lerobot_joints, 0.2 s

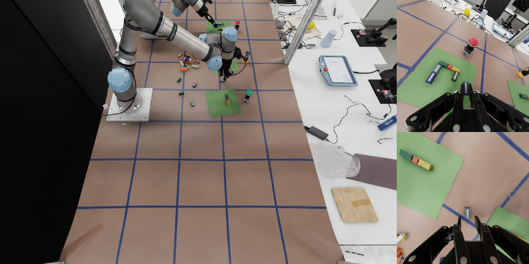R joints 96 -64 103 -129 -91 -29, 572 -176 47, 0 0 -100, 59 -81 0, 36. L joints -72 -112 -145 28 73 -10, 533 325 66, 69 -7 -72, 24 -91 33, 15. Camera 416 -1107 1033, 0 47 -88, 100 1 0
{"right_j1.pos": 96.4, "right_j2.pos": -64.4, "right_j3.pos": 103.1, "right_j4.pos": -129.3, "right_j5.pos": -90.6, "right_j6.pos": -29.3, "right_grip.pos": 41, "left_j1.pos": -71.9, "left_j2.pos": -112.1, "left_j3.pos": -145.0, "left_j4.pos": 28.2, "left_j5.pos": 72.6, "left_j6.pos": -10.5, "left_grip.pos": 17}

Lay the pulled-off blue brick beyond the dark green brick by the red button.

{"right_j1.pos": 96.4, "right_j2.pos": -64.4, "right_j3.pos": 103.1, "right_j4.pos": -129.3, "right_j5.pos": -90.6, "right_j6.pos": -29.3, "right_grip.pos": 42, "left_j1.pos": -69.9, "left_j2.pos": -117.6, "left_j3.pos": -144.9, "left_j4.pos": 35.1, "left_j5.pos": 74.8, "left_j6.pos": 16.3, "left_grip.pos": 16}
